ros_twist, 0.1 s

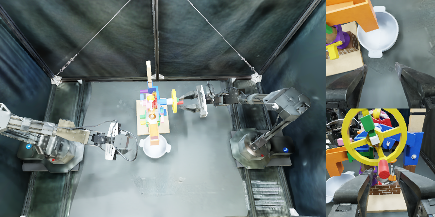R 176 -111 195, -7 100 1, 100 7 -1, 32. L 0 124 144, 8 -65 -76, -97 12 -20, 44. Camera -251 -6 1043, 43 -2 -90, -2 -100 2

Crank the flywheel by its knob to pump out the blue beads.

right_twist: {linear: {x: -0.003, y: -0.001, z: -0.007}, angular: {x: 0.03, y: 0.02, z: -0.01}}
right_gripper: {position: 0.024}
left_twist: {linear: {x: 0.000, y: 0.000, z: 0.000}, angular: {x: 0.00, y: 0.00, z: 0.00}}
left_gripper: {position: 0.045}
